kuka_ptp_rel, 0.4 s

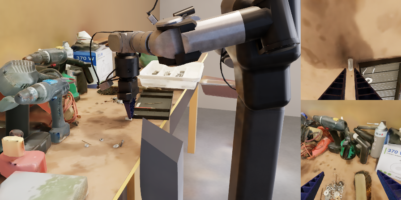R joints 5 -38 -29 -136 -60 56 -95, 438 -317 229, 92 26 -28, 28 -96 1, 103. L joints -85 22 -67 -60 77 87 45, 420 6 19, 1 0 -100, -21 -98 0, 18. Camera 289 1148 459, 5 -95 -31, -100 -5 0

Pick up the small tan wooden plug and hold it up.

L: PTP_REL {A1 0.32, A2 -0.33, A3 -0.16, A4 0.65, A5 -0.27, A6 -0.44, A7 0.36}
L: GRIP(18.5)
